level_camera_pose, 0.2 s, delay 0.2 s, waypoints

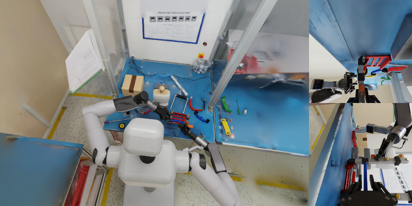R 192 1102 488, -73 4 69, 2 -100 7, 19. L 117 1061 533, 76 62 -20, 23 2 97, 14. Camera 1173, 1 85 52, 100 -1 0
R548776372427504569502400507019 L529765383576562480523502597014

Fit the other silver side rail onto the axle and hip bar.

R548775372427503569502400507019 L529765382577561482523499597000
